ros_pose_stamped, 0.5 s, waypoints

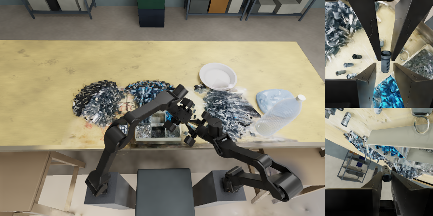R 291 -119 106, 69 60 -41, -72 59 -36, 12. L 308 -101 101, -2 -50 -87, -72 61 -33, 25. Camera -121 38 908, 53 -3 -85, -2 -100 2
right_pose: {position: {x: 0.2909, y: -0.1190, z: 0.1064}, orientation: {x: -0.446, y: 0.712, z: 0.084, w: 0.536}}
right_gripper: {position: 0.0117}
left_pose: {position: {x: 0.3080, y: -0.1014, z: 0.1007}, orientation: {x: 0.375, y: -0.890, z: 0.234, w: 0.111}}
left_gripper: {position: 0.0247}

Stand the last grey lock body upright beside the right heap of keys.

right_pose: {position: {x: 0.2919, y: -0.1189, z: 0.1066}, orientation: {x: -0.448, y: 0.712, z: 0.081, w: 0.534}}
right_gripper: {position: 0.0067}
left_pose: {position: {x: 0.3083, y: -0.0307, z: 0.1341}, orientation: {x: 0.528, y: -0.818, z: 0.205, w: 0.100}}
left_gripper: {position: 0.0228}
